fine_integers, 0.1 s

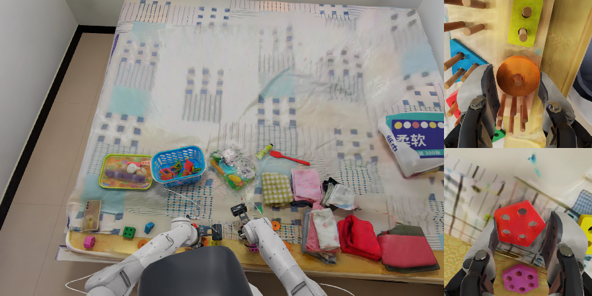R 377 -178 13, 26 10 -96, 35 -94 0, 48. L 323 28 48, 2 -29 -96, -100 -3 -1, 43. Camera 55 -38 1428, 47 -3 -88, -6 -100 0
37742,-17795,1327,-30151,-5392,-4324,4834,32251,2779,4756,20964,-20397,3303,4255

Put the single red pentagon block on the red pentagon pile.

37723,-17822,1337,-30148,-5398,-4327,4104,32202,2741,3521,20998,-20411,3260,3851
